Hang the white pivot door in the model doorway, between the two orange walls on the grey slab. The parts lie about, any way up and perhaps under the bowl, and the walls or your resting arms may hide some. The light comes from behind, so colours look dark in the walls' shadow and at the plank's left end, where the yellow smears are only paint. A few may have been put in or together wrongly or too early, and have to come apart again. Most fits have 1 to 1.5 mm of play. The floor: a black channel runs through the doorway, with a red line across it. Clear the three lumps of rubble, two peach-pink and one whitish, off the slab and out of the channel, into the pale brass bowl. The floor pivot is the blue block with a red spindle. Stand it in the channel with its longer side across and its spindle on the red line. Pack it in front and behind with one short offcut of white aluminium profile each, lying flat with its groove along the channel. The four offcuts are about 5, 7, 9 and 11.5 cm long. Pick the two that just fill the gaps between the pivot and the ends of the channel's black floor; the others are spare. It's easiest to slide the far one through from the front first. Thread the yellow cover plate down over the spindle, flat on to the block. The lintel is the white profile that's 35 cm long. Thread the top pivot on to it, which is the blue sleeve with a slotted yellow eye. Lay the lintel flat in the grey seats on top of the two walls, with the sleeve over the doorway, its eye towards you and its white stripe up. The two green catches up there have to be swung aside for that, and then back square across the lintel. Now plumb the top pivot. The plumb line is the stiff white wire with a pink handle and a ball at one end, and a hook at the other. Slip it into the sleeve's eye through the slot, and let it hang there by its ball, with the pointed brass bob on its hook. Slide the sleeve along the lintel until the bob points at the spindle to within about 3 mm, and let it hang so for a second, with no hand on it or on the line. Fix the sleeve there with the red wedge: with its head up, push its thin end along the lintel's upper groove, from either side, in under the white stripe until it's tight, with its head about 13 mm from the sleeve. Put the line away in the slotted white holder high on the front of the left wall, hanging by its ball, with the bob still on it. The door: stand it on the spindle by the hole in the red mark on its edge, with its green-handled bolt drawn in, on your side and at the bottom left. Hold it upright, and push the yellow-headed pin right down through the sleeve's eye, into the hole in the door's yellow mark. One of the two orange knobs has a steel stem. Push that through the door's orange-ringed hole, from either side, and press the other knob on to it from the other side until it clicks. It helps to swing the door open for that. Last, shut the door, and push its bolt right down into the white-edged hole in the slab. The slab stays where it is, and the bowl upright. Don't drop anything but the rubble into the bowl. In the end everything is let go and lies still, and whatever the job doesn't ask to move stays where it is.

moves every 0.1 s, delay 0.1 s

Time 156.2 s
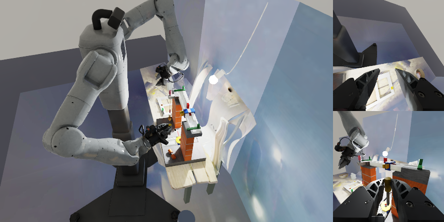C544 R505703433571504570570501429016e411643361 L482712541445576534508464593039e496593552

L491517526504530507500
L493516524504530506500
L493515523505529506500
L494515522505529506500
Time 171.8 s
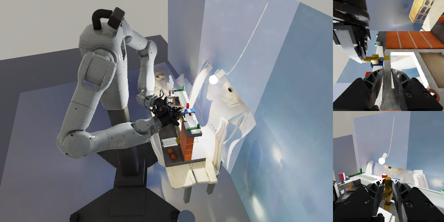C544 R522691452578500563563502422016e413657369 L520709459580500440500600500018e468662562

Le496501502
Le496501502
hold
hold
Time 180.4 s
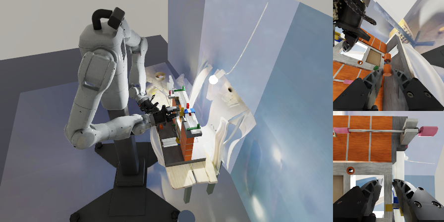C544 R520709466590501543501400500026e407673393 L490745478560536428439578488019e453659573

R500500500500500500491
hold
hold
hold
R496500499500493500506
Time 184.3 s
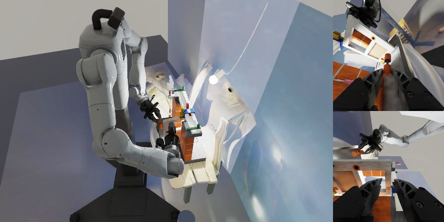C544 R509709441503500600501400500032e448655366 L490745478560536428439578488019e453659573

hold
R489512493500504499507 L497492485500502502490
R477523487499508499507 L493483470500504503490
R461539482499511501500 L491471453498505504490
R454546482500513501500 L490467444498505506490
R456543490501511502500 L501468450498503505490
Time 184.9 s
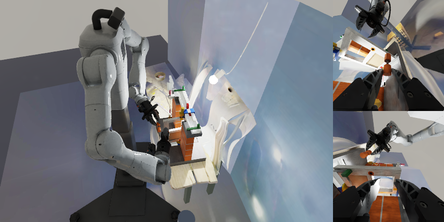C544 R500719436516500599497400500038e442656365 L487739465554540426434575492019e455659572

R463535499502508502500 L512472462498500504490
R481518501501505501500 L511485481
R492507501 L504492493
hold
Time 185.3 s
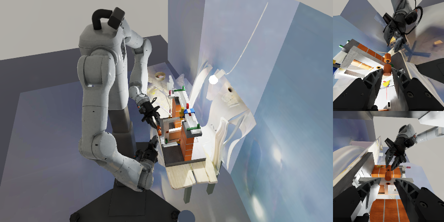C544 R488730434526499597498400499038e435660368 L489730452551541424431571491019e459661569

hold
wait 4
R503500508
R505500516501499500500
R506498520
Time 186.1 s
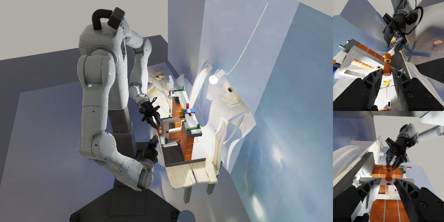C544 R489730436526499597499400500038e435660368 L489730452551541424430571492019e459661569

R505499520
R504499515
R503498511
R502498506
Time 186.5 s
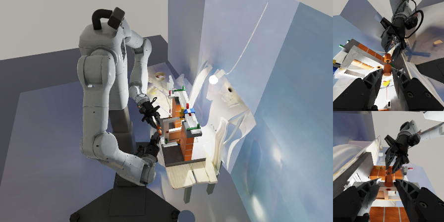C544 R490730442525499597499400499038e435662370 L489730452551541424431571492019e459661569

R501499503
R501500502500500500462
R500500501500500500462
R500499501500500500477
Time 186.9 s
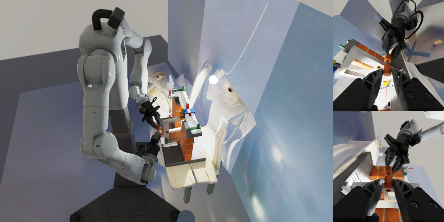C544 R491730443525499597498400499022e435662370 L489730452551541424430571492019e459661569

R500500500500500500482
R500500500500500500482
R500500500500500500482
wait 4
R500500499 L499500501
R501500497 L499500503
R501500495 L499500505
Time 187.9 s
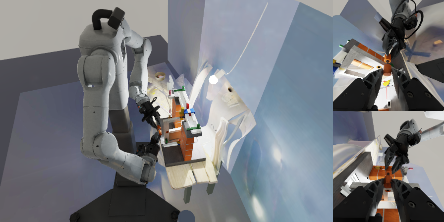C544 R491730443525498597498400499019e435662370 L489730453551541424431571492019e459661569

R501501494 L499501506
R501503494 L499502505
R501502496 L499501502
hold
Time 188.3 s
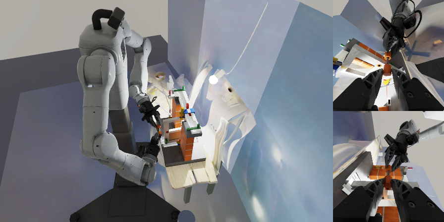C544 R491730442526498597498400499019e435662370 L489730454551541424431571491019e459660570

hold
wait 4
R500500497 L499500504
R501500493 L499500508
R507500490500498503490 L502501513500499498490
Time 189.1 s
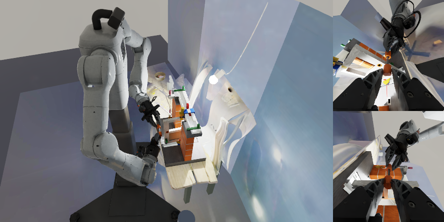C544 R491730441525499597498400499019e436662370 L489730454551541424431571491019e458660570

R514500489499496506490 L506501516501497496490
R521498494497495507490 L511503515502495494490
R523498499497494509490 L515503512503493492490
R522497503498494509490 L517503508503493491490
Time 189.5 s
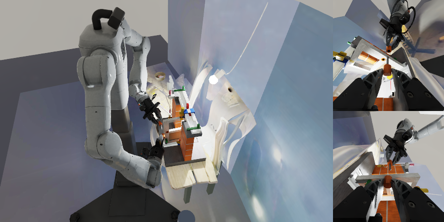C544 R496730438519503598509400501019e441662370 L492729460558537428437577489019e457659572

R522498505498494508490 L516502505502494492490
R513498504499496504490 L509503503501496496490
R507499501 L503502501
L501502501
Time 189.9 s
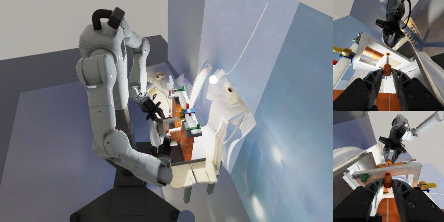C544 R503729439512507599518402504019e447662371 L497729462566533432445582486019e456661570

L501502501
L501502501
L501502501
hold
hold
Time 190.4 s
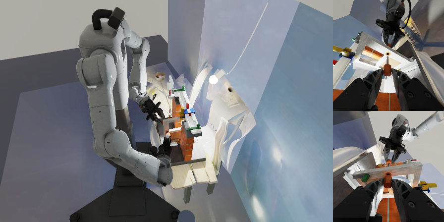C544 R503730439512507599518402505019e447662371 L497730462566533433445582486019e456661570

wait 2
R498500505 L501500496500501500490
R497500510 L501499492
R498499508 L502499492
R500499503 L502500493
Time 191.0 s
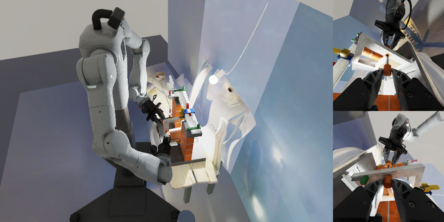C544 R502730441512507599518402505019e446662372 L497730461566533432444582486019e456662569

L503500494
L502500493
Re504495496 L503500493
Re504494496 L503500492
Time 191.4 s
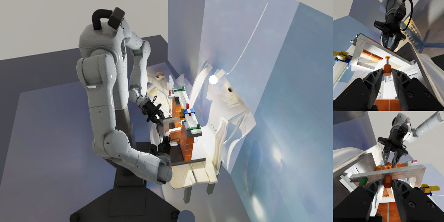C544 R502729442512506599518402504019e446662372 L498730458566533432444582486019e457663567

R499501498 L502499492
L502499492
L502499492
L502500491
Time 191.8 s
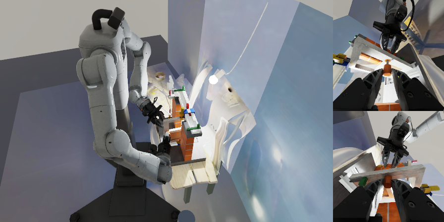C544 R502729442512506599518402504019e448661371 L499730455566533432444582487019e458665565

R500500500 L502500492
R500500502 L502499492
R499500502 L502499492
R499499503e503496497 L502499491
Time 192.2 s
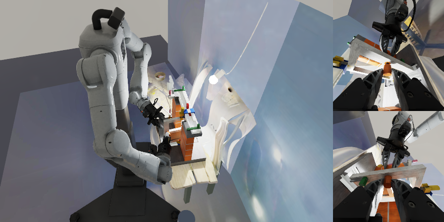C544 R502730442512507599518402505019e448661371 L500730452566534433444582487019e459666563

R499499502e503496497 L501499494
L500499497
R499500501 L499499500
R499500500 L499499502
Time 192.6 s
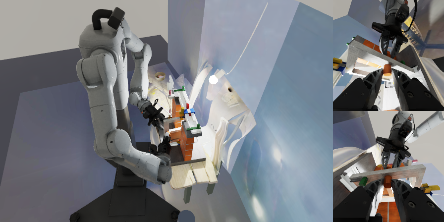C544 R502730442513507599518402505019e449660370 L500730450566533433444582487019e459667562

L499499502
L499499502
hold
hold
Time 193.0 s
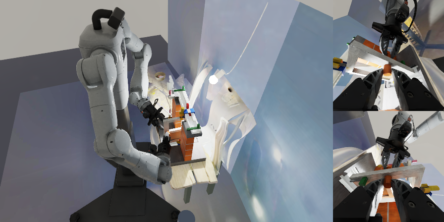C544 R502729442512506599518402504019e449660370 L500730451566533432444582487019e459666562

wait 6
R500500500499500500514 L500500500500501499514
R500500500499500500514 L500500500500501499514
R500499499500501500511 L500500500500500500511
R500498501
R500498501 L501502500
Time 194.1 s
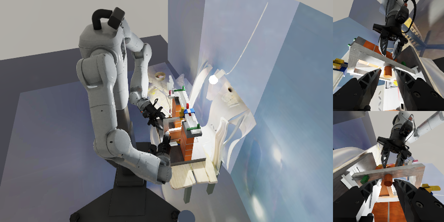C544 R502730441513508599518402505032e448660370 L499729451565532431445582487032e459666563

R501498502 L501502501
R501498501 L501502501
R498498487 L492498510
R497497473 L484493519
R494499473495500498500 L479493528
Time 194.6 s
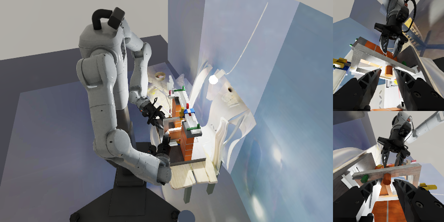C544 R501729438513507599518402504032e448659369 L498728453566532432445583487032e458664565

R492498483491501495500 L480493533
R487495495486501491540 L482495546500502501500
R482496503482500488540 L484496555500503501500
R480492509481499487534 L487497561502502500500
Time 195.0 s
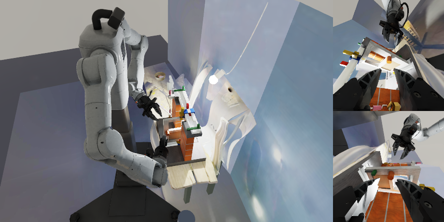C544 R498730432516523596508403522055e443650362 L490724469564532430445582487032e453655576

R480492511479499487515 L487496559502502500500
R482491513478500486505 L488497559
R483491515479500486500 L489497559501501501500
R485491516480500487500 L490498549
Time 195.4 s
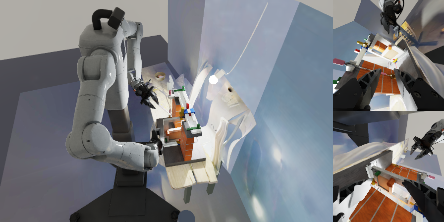C544 R493729435525550583488416554078e437634353 L484721492562532428444582489032e446639588

R487492515481501488500 L493500540502501500500
R489492514482502489500 L497501521
R490493514483503489500 L501503509
R492493514485503490500 L501502501
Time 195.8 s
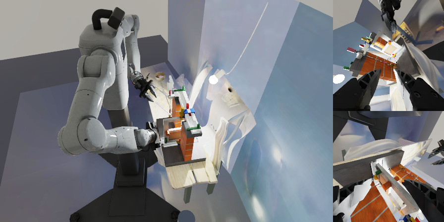C544 R490727438539567563477441577078e435627351 L482721505560533427444582490032e441630591

R494493514485503491500 L500502501
R499493513485503490500 L500502501
R502493514486504490500 L500502501
R508495514485504490500 L500502501
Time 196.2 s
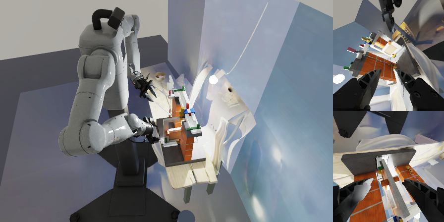C544 R490725441553574542474467591078e434633353 L482721505560533427444582490032e441630591

R514495516484504489500
R522495516486503488500
R527497516488503489500
R517499509493502494500
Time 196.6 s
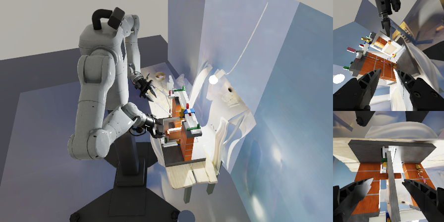C544 R497724444567571520476495597078e433648360 L482721505560533427444582491032e441630591

R505499507e496510507
Re495502501
R499500502
R499500502
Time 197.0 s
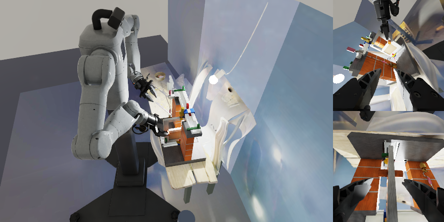C544 R500724446569570517477499597078e433654363 L482721505560533427444582491032e441630591

R500499502
R500499502
R500499502
R500499502
R500499502
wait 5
R500505503500503500500
R500509506500506500500
R500515505500504500500
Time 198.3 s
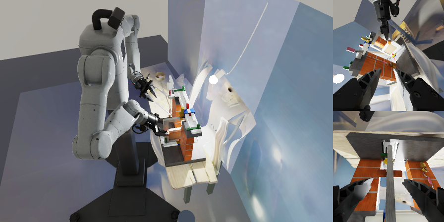C544 R501725447570570515480499598078e432656365 L482721505560533427444582491032e441630591

R501518503
R501512499
R501504499
R501500500500500500460
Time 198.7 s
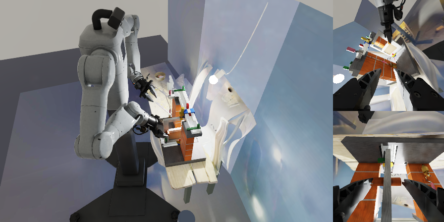C544 R501730448570570514482499598078e432660368 L482721505560533427444582491032e441630591

R501500500500500500460
R501500500500500500460
R501500500500500500460
R500500500500500500460
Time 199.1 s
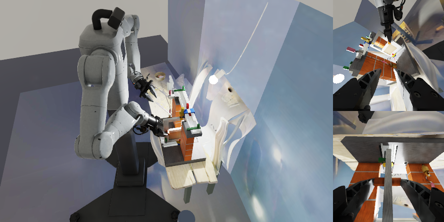C544 R501730448570570514482499598064e432660368 L482721505560533427444582491032e441630591

R500500500500500500460
hold
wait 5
R500500500500500500516
R500500500500500500516
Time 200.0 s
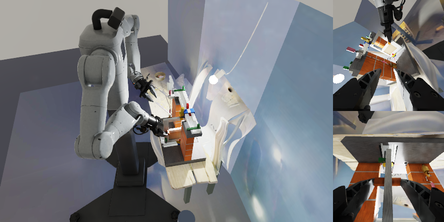C544 R501730448570570514482499598064e432660368 L482721505560533427444582491032e441630591

R500500500500500500514
hold
hold
hold
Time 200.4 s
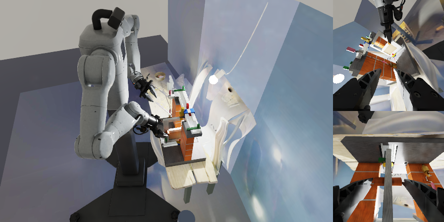C544 R501730448570570514482499598079e432659367 L482721505560533427444582491032e441630591

hold
R492493498499499500500
R483485496499497500500
R480494491497487502500
R482506486495477504500
R492513481493473504460
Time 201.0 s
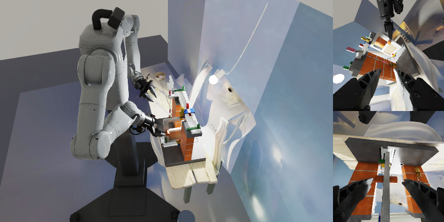C544 R495727447566572522468500595079e432653363 L482721505560533427444582491032e441630591

R499514481493473504460
R506514482493474503461
R509513484494475502480
R512512486495476502492
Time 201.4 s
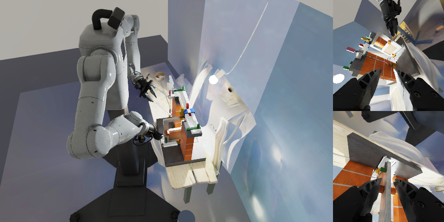C544 R492733443548578541433502574031e437640355 L482721505560533427444582491032e441630591

R513511487494477502500
R514508489495477501500
R514506491496476501500
R514504494495476502500
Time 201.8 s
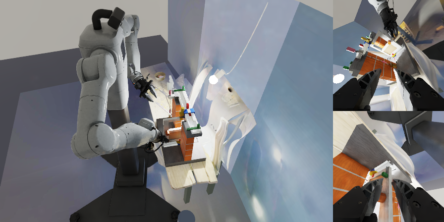C544 R495737440527582550411502545027e441637355 L482721505560533427444582491032e441630591

R514502496495476502500
R513500498497478501500
R512500498497481500500
R508500499498490499500
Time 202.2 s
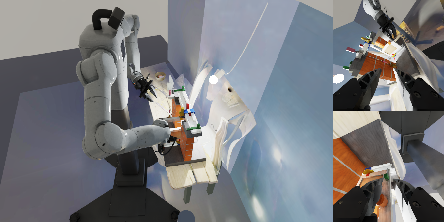C544 R498739438506586551401500511027e448639357 L482721505560533427444582491032e441630591

R505499500
R500501499
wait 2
R501506502
R502512505
